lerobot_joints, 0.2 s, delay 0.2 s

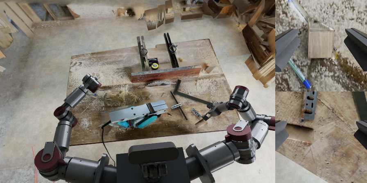R joints 134 -28 -88 -122 83 130 13, 308 -466 103, 27 -1 -96, 62 -77 18, 82. L joints 15 73 -20 -43 -47 75 -83, 672 385 48, 43 18 -88, 60 -79 13, 61. Camera -88 44 1210, 49 -3 -87, -10 -99 -2
{"right_j1.pos": 134.4, "right_j2.pos": -27.8, "right_j3.pos": -88.5, "right_j4.pos": -122.3, "right_j5.pos": 83.3, "right_j6.pos": 130.1, "right_j7.pos": 13.1, "right_grip.pos": 100, "left_j1.pos": 14.6, "left_j2.pos": 73.3, "left_j3.pos": -19.7, "left_j4.pos": -43.5, "left_j5.pos": -47.4, "left_j6.pos": 75.1, "left_j7.pos": -83.2, "left_grip.pos": 74}

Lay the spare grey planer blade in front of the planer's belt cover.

{"right_j1.pos": 133.6, "right_j2.pos": -27.4, "right_j3.pos": -88.1, "right_j4.pos": -122.6, "right_j5.pos": 83.5, "right_j6.pos": 129.7, "right_j7.pos": 13.2, "right_grip.pos": 100, "left_j1.pos": 12.3, "left_j2.pos": 72.4, "left_j3.pos": -20.7, "left_j4.pos": -44.8, "left_j5.pos": -48.5, "left_j6.pos": 77.9, "left_j7.pos": -82.2, "left_grip.pos": 75}
